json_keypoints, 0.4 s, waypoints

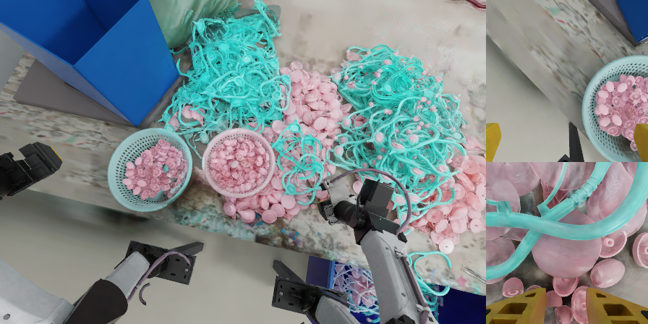R 287 -237 32, 33 21 -92, 57 -82 2, 26. L 160 450 310, 33 32 -89, 72 -69 1, 94. Camera 151 3 752, 27 6 -96, 22 -98 0
{"right": {"points": [247.7, -263.0, 142.0, 274.1, -218.4, 31.3, 300.7, -256.3, 32.1]}, "left": {"points": [120.3, 411.5, 416.1, 200.9, 411.0, 310.5, 118.7, 490.0, 308.9]}}

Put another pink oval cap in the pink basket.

{"right": {"points": [250.9, -261.9, 129.9, 276.8, -214.9, 20.1, 303.7, -252.5, 20.1]}, "left": {"points": [119.9, 412.0, 416.4, 200.6, 410.5, 310.9, 119.6, 490.6, 309.3]}}
